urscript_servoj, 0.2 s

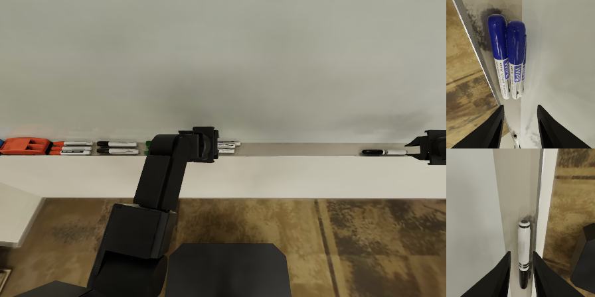R joints -28 45 14 -40 -106 -41 39, 541 -593 49, 41 6 -91, -91 1 -41, 25. L joints 12 2 -10 91 112 67 3, 549 49 73, 50 -39 -77, 84 0 55, 39. Torso joints 0. Base. Camera 218 26 622, 50 0 -87, 0 -100 0
servoj([-0.4876, 0.7911, 0.2470, -0.6897, -1.8460, -0.7236, 0.6816]) # right
rq_move(191) # right
servoj([0.2036, 0.0375, -0.1761, 1.5798, 1.9569, 1.1741, 0.0571]) # left
rq_move(156) # left
set_torso([0.000])
set_base([0.000, 0.000, 0.0000])

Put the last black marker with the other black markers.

rq_move(193) # right
servoj([0.2036, 0.0402, -0.1763, 1.5793, 1.9569, 1.1739, 0.0564]) # left
rq_move(159) # left
set_base([0.000, 0.000, -0.0004])
